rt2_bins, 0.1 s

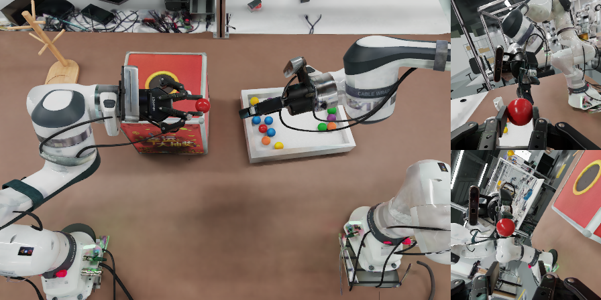R 268 -64 431, -12 97 -20, 46 -12 -88, 51. L 283 50 459, 2 -99 -17, -96 2 -26, 34. Camera -73 23 1027, 38 -5 -92, -9 -100 2

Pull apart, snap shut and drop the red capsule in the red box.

0 136 121 111 111 117 139 104 144 138 123 145 133 131 254
